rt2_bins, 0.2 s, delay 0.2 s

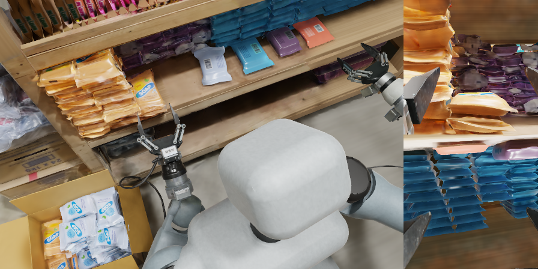R 320 -546 655, 99 10 -1, -10 99 1, 101. L 409 67 679, 84 -13 53, -15 -99 -1, 88. Camera -57 180 1458, 39 -22 -90, -49 -87 0

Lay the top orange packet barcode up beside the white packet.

0 128 128 128 128 128 128 0 133 127 120 129 136 128 33
